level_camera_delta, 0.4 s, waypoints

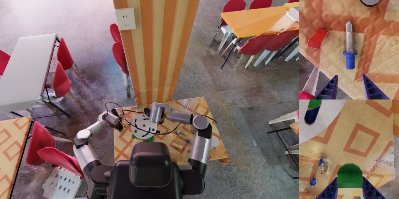R 92 1031 403, 17 95 26, 13 -29 95, 34. L -312 1246 365, 5 100 1, 89 -4 -46, 37. Camera 1314, -2 88 48, 100 2 0

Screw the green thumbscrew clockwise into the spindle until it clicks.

R392468470476452507466 L500500500500500500501
